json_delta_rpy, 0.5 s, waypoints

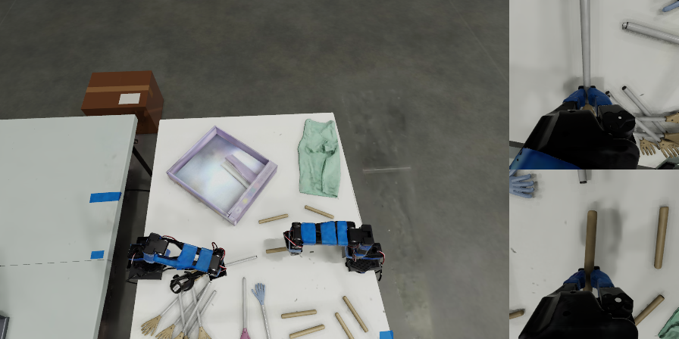R 18 -110 78, -1 -5 -100, 99 14 -1, 12. L -55 121 56, 4 13 -99, -96 -27 -7, 8. Camera -162 14 911, 47 -1 -88, 0 -100 1

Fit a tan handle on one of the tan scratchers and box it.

{"right": {"position": {"x": 1.8, "y": -0.3, "z": -4.5}, "rotation": {"roll": -0.1, "pitch": 0.0, "yaw": 0.0}, "grip": 0.00}, "left": {"position": {"x": 18.4, "y": -7.3, "z": -16.1}, "rotation": {"roll": -0.5, "pitch": 1.2, "yaw": -3.3}, "grip": 0.00}}
